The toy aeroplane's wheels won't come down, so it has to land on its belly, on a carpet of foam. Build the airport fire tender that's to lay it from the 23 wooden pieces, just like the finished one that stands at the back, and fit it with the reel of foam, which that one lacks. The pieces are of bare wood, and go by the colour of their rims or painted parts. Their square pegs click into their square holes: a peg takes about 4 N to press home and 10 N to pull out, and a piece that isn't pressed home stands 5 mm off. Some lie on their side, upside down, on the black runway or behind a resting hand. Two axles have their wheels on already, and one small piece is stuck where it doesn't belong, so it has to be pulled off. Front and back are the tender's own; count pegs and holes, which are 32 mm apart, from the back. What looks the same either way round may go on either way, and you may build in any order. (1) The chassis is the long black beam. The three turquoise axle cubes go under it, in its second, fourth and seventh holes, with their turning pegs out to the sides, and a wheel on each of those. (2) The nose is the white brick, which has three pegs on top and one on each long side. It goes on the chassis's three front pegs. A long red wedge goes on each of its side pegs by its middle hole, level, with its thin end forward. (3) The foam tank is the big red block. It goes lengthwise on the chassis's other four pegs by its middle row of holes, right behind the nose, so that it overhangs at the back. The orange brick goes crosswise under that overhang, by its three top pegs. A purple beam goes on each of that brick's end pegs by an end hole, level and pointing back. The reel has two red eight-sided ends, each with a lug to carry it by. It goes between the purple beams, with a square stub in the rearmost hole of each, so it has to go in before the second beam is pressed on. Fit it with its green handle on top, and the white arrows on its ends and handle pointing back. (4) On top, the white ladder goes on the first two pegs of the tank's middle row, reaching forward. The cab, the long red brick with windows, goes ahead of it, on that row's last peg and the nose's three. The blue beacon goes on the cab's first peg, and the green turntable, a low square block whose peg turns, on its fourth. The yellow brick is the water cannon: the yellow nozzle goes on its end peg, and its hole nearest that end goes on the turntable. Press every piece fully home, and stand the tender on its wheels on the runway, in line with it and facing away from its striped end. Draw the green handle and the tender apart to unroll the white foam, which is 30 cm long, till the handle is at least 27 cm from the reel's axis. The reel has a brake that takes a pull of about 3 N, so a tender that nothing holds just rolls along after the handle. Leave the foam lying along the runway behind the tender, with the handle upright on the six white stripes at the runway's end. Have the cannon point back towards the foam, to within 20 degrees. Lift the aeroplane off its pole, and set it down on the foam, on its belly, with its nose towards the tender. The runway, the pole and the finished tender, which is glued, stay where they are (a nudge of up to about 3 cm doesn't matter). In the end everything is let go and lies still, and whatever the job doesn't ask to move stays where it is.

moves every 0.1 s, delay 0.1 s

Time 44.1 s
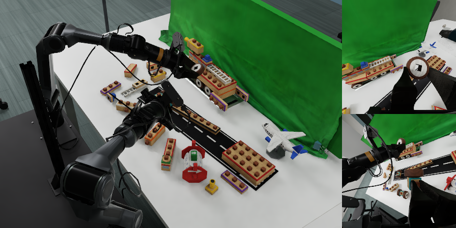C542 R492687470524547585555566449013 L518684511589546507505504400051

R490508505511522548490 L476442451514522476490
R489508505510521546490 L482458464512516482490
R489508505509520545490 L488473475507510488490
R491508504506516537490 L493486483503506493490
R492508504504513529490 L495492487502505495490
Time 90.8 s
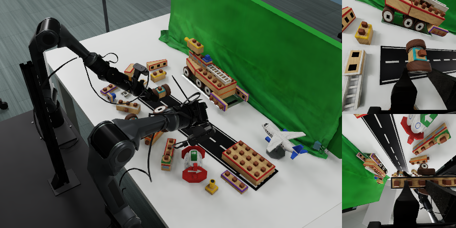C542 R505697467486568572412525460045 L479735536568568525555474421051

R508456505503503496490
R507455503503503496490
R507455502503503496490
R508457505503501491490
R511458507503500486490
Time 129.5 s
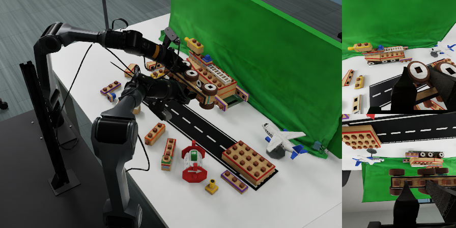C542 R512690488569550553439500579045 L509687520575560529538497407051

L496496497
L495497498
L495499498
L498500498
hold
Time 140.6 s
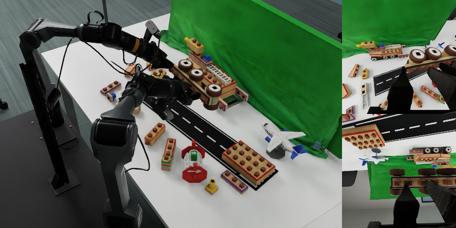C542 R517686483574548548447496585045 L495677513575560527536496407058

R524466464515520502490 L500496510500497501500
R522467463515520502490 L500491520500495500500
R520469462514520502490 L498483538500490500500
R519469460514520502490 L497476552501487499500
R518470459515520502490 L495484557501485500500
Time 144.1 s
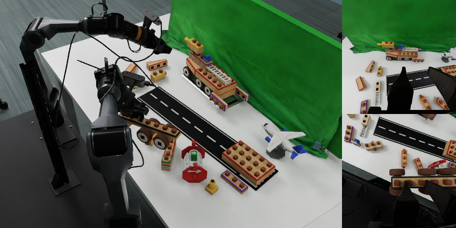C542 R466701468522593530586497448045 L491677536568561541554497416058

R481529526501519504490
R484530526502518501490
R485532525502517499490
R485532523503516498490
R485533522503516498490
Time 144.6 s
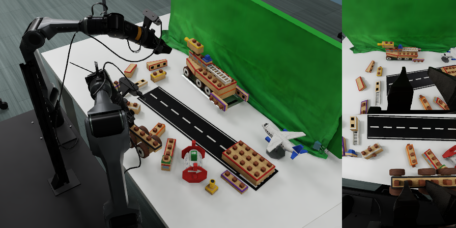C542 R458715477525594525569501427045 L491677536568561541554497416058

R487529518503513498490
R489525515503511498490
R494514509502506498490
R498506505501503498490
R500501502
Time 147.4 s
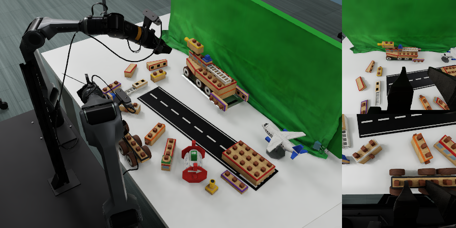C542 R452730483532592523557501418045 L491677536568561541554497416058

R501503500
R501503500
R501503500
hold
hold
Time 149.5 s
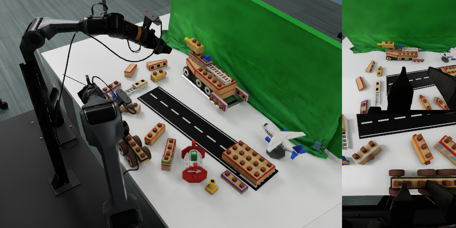C542 R453731483532592524557502418052 L491677536568561541554497416058

R491478493499500501500
R488472494
R498470492497497501500
R509471489494493501500
R533485483487484502500
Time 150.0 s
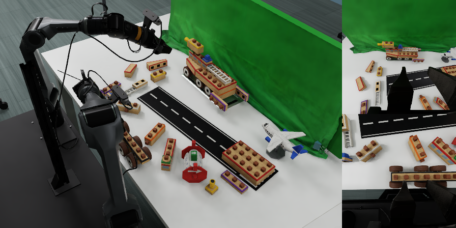C542 R451723479532593521559498420052 L491677536568561541554497416058

R553498480481478503500
R563508474479473505500
R562512469480471507500
R555512466484470510500
R550510466488469512500
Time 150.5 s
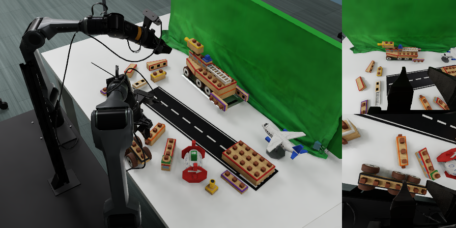C542 R473724469521598503580485442052 L491677536568561541554497416058

R543508468493470512504
R538507470497471512500
R528505476500476510500
R521503482502481508500
R511501492503489505500
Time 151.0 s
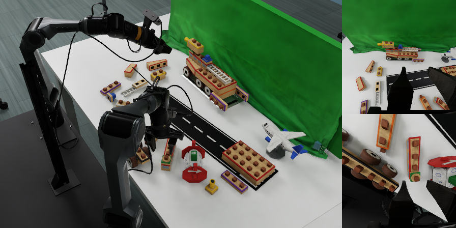C542 R490728455503600496597496478055 L491677536568561541554497416058

R505499500504494503500
R502498504504498501500
R501497505503499500500
R501498504
R501498504
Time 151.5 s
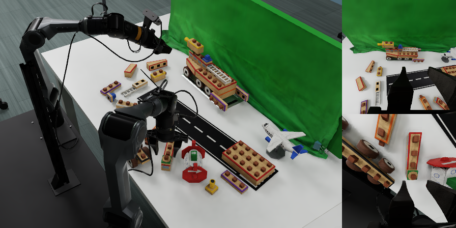C542 R492728453500600497599500485055 L491677536568561541554497416058

R501498504
R501498503
R500499502
R500499501
hold
R501508501501501500500
R501516502
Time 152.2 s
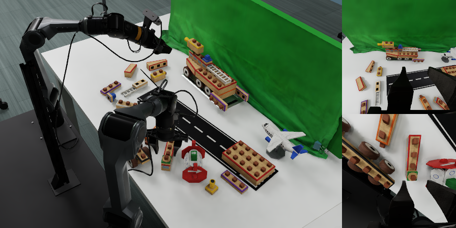C542 R493728454500600499599500485055 L491677536568561541554497416058

R500520501
R500521499
R499520498
R499518498
R499516498
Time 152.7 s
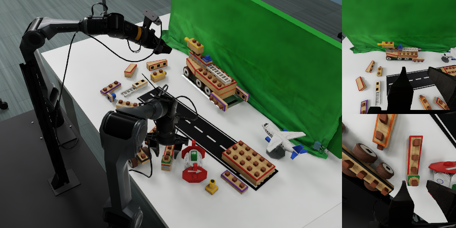C542 R493733455501600502599499485055 L491677536568561541554497416058

R499516497
R498516497
R498515497
R498512497
R498509496
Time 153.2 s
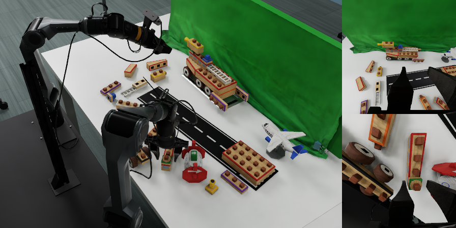C542 R493737455501600502599499485055 L491677536568561541554497416058

R498507496498500501460
R498507496497500501460
R498507497497500501461
R498506497497500501472
R499506497498500501472
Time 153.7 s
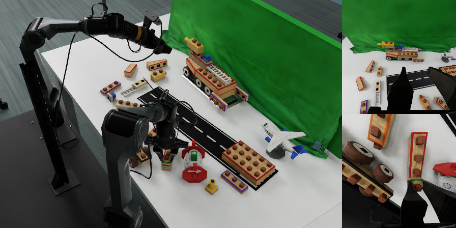C542 R493737455501600502599499484030 L491677536568561541554497416058

R499506497498500501472
R499505497
R499505498
R499505498
R499505498
R499505498
R499505498
R499505498
R499505498
R499505498
R499505498
R499505498
R499505498
R499505498
R499497498
R499490499
R500483500500500500490
R500477501
R501479502
R502482503503500499490
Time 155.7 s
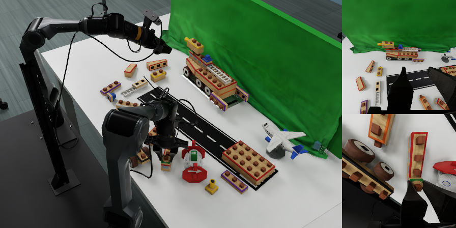C542 R493736454500600498599500484030 L491677536568561541554497416058

R502484504504500498490
R502486504504500498490
R502486504504500498490
R502486505504500498490
R502489504503500499490
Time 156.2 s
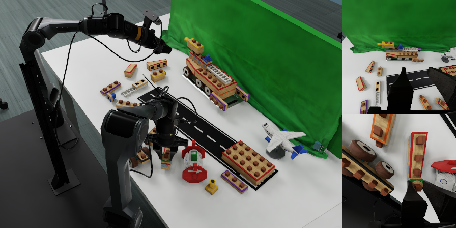C542 R493734454500600499599500485030 L491677536568561541554497416058

R501493503
R500497501
hold
hold
hold
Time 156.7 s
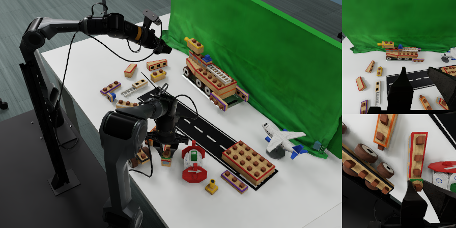C542 R493732455501600501599499485030 L491677536568561541554497416058

hold
R501489501501500499490 L493490498
R501477501 L486481496500499499500
R505468509503498490490 L471465493
R509466516504497481490 L458452490
R513475524505494471490 L443456486491498497500
R517483529505493464490 L432466483483496496500
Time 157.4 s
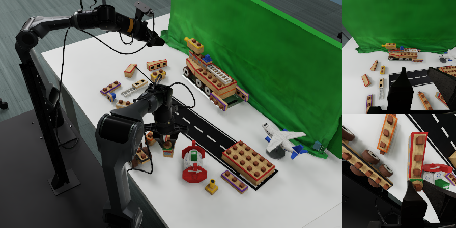C542 R494722458513599505598488487030 L483666535568560543556495417058

R513486540509490463490 L429493480468491495500
R507486548512487463490 L430516478458487495500
R491486555516483468490 L437533474450484495500
R477484560518479472490 L442539469448482494500
R461483560519476478490 L450537463447481493500
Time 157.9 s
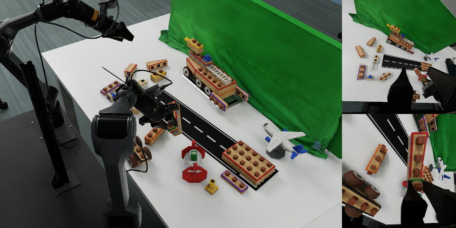C542 R496714475556579526582443496030 L456665527570568522565454440058

R452484557519474483490 L457534460448480493500
R445487548517474487490 L481539463451481492500
R442490542515474490490 L501546467455482492500
R449495531511479493490 L524548478471488494500
R457499523508483495490 L539547488485493496500
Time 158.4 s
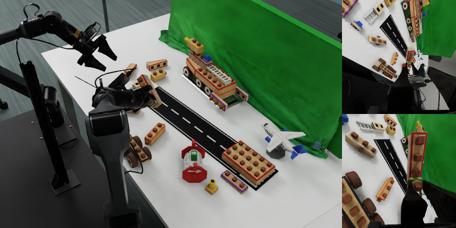C542 R476705496554555564568427505030 L444683513574567496567426501058

R474503512503490497490 L538539493495498497500
R487506505500494498490 L531534495
R495508502499497499490 L517521496
R497509501 L507510496
R497508501 L502505496
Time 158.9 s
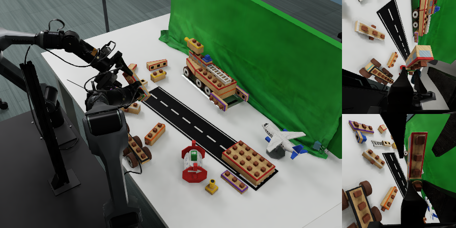C542 R468703501547549573566425507030 L457697511576565494565425510058

R497508500 L500504496
R498507500 L500504497
R498505500 L500504497
R499503501 L500503497
R499501500 L500501498
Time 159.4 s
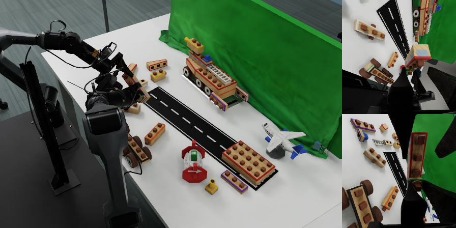C542 R467705501547550573566425509030 L457697511576565493565425510058

hold
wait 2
L505506500
L511511500500501500500
L514512500
L514512499
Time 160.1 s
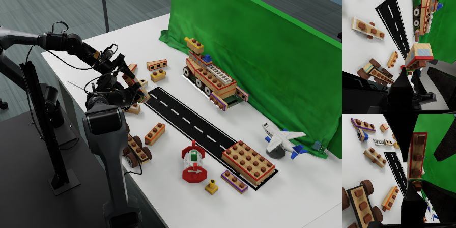C542 R467706501547550573566425509030 L459699510576565492565425510058

L513510500
L508505500
L507504500
L506504499
L507505499
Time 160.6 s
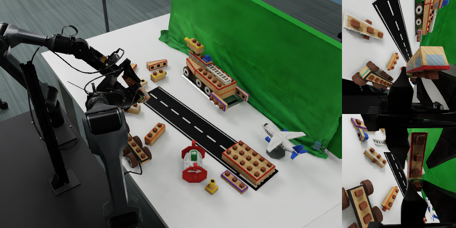C542 R467706501547550573566425509030 L463704510575565492566425510058

L507506499
L507506499
L505504499
L503502500
hold
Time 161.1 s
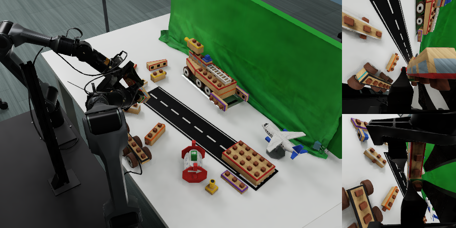C542 R467706501547550573566425509030 L466706510575565492566425510058

L501500500500500499460
L500500500500500499460
L500500500500500500460
L500500500501500500470
L500500500500500500470
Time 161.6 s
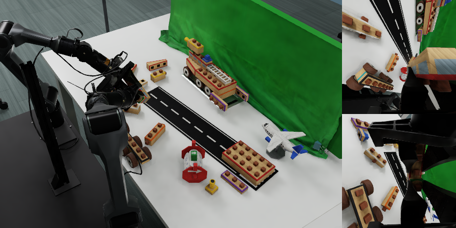C542 R467706500547550573565425509030 L466706510576565492565425510031

L500500500500500500470
hold
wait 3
R498497501 L500501503
R496495501501499500490 L500503505501499500490
R495494501 L501503507
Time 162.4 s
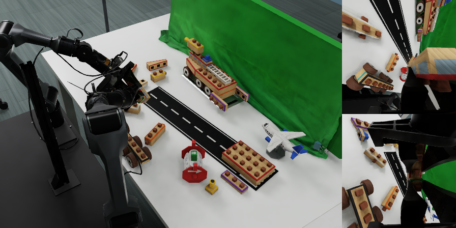C542 R467706500547550573565425509030 L466706510576565492565425510031

R493492501502498501490 L501504508502498501490
R492491501502498501490 L501504510503498501490
R491490502502497501490 L501505511502497501490
R489489502503497501490 L502505513503497501490
R488487502503497501490 L502506515503497500490
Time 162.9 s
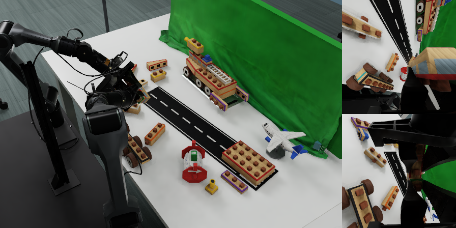C542 R467706500547550573565425509030 L466706510576565492565425510031

R487486502503497501490 L502505516503496500490
R486486503502498501490 L502505518504496500490
R486486502504498500490 L502505517503496500490
R486486501506497499490 L502505517503496500490
R486486501506495500490 L502504517503496500490
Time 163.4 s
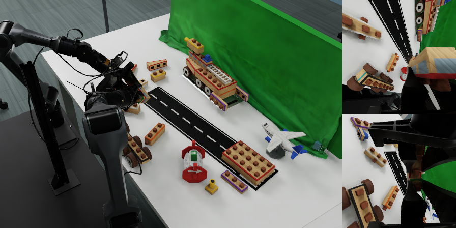C542 R467706500548550572566425508030 L466706510576565492565425509031

R487486501505492502490 L502504517503495500490
R494491502501495503490 L501502508
R499498501497498503490 L501499505
R500501501497500501490 L501498503
R499500501500501499490 L501498501
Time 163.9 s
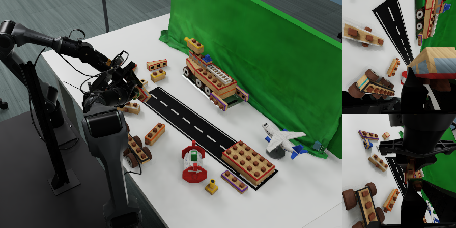C542 R463702500543548576566426510030 L466708514575566497566426509031

R500501501 L500498499
R503502501500501499490 L500498497499500499490
R504505501 L500498496499501499490
R504507501498501499490 L500497495
R503507501 L499498495
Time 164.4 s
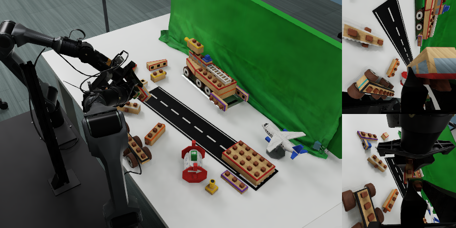C542 R463701501543547577567426508030 L467708514575566497566425510031

R503507500 L499498495
R503506500 L499498496
R503505500 L499497496
R503505500 L499498497
R503505500 L499498497
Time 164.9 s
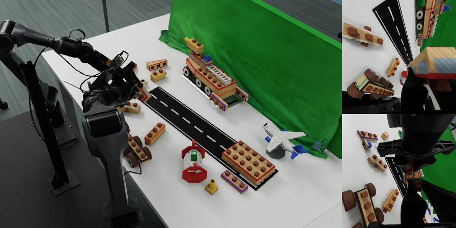C542 R463701501544547577566426508030 L467708514575566497566425510031

R502505500 L499498497
R502504500 L499498498
R501502500 L500498499
hold
hold
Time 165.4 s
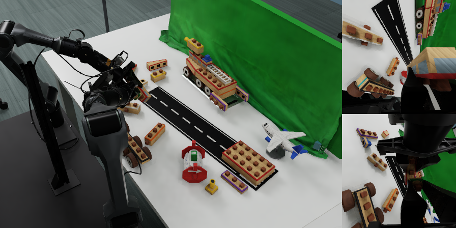C542 R464702501544548576566425509030 L466708513575566496566425510031

hold
L496503501506505503490
L492507502512510505490
L483513505522519510490
L477518509529525513490
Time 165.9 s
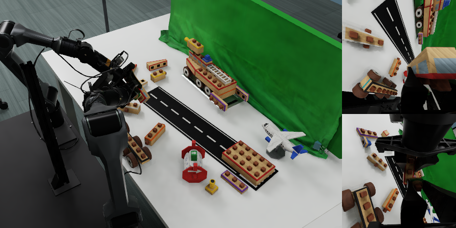C542 R464702501544548576566425509030 L465709513573568496568427499031

L471521513535530517490
L468521518537532518490
L465520522537534520490
L464518525536534522490
R510504497497504501490 L461516527535534524490
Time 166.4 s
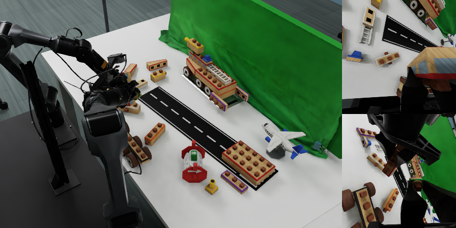C542 R464702501544548576566425509030 L452717519554584505565462434031

R519509493494508502490 L460513530534534525490
R540520488488515504490 L459510533531534527490
R554527486484521507490 L458508535530533529490
R560534480481524510490 L458510537529532530490
R560538476480525514490 L460511539528532531490
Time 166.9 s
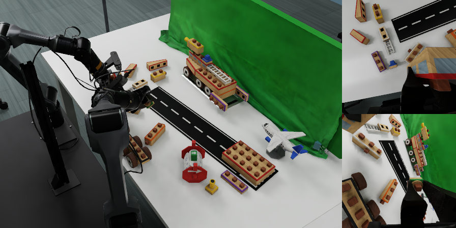C542 R478710496555560558570429507030 L438721530530593521531512406031

R554542470479524519490 L460517541527531532490
R549544468479523523490 L459523542527531534490
R539543468481521529490 L460525541526531536490
R531541470483519532490 L462524539524531537490
R521535478489516535490 L466520536521533538490
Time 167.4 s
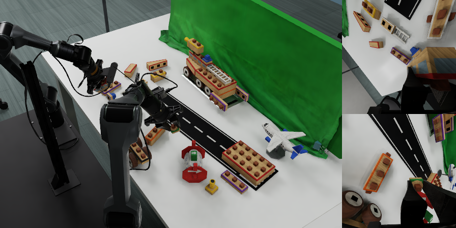C542 R501729483546588515589454497030 L423728545507588548473548416031

R515529484495514536490 L468518533519534539490
R510519494501510531490 L472516529517536539490
R506511500504507526490 L474514527515536540490
R502503505504503515490 L477512523513535539490
R500499506504501507490 L478511519511535539490
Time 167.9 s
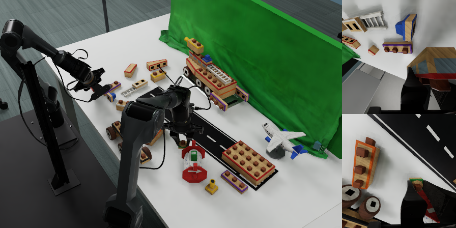C542 R508740475505600501598495482030 L412735556496574568416534458031

R500497506503500502490 L482509514508529532490
R500497506 L486508510506523527490
R501497506 L490505507504513517490
R501497506 L493503505503505510490
R501497505 L494501503502501505490
